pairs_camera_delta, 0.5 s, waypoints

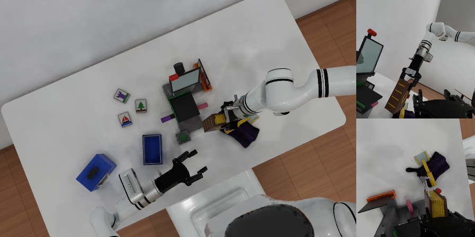R 146 2 934, -22 21 95, 18 97 -17, 39. L 58 129 869, 84 -54 1, 47 72 -51, 56. Camera 1087, 1 -12 -99

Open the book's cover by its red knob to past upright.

R: position x=+3 y=+19 z=-79 rotation rx=-15.0 ry=-7.7 rz=-7.0 grip=-13 | L: position x=+0 y=+0 z=+0 rotation rx=+0.1 ry=+0.1 rz=+0.0 grip=+1
